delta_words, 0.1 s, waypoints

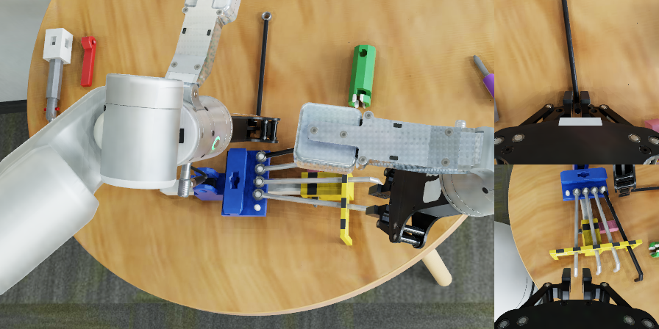R -67 646 169, -57 81 12, 20 -1 98, 11. L -207 703 279, 7 94 34, 98 1 -21, 7. Camera 715, -28 91 31, 96 29 0

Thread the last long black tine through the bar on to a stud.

R up 1 tipaway 0 close 1 L right 2 down 1 tipaway 0 close 7
